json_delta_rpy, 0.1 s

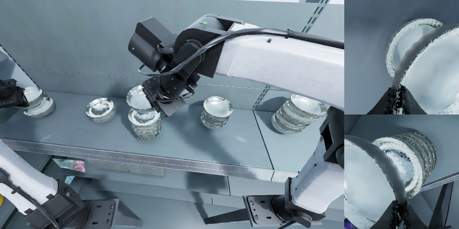R 249 80 223, 34 34 -88, -64 -60 -48, 9. L 360 614 122, 28 15 -95, 86 40 32, 10. Camera -35 44 527, 64 -3 -77, -3 -100 2

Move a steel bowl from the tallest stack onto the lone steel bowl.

{"right": {"position": {"x": -0.2, "y": 0.3, "z": 0.0}, "grip": 0.00}, "left": {"position": {"x": 0.1, "y": 0.5, "z": 0.1}, "rotation": {"roll": 0.1, "pitch": 0.1, "yaw": 0.0}, "grip": 0.00}}
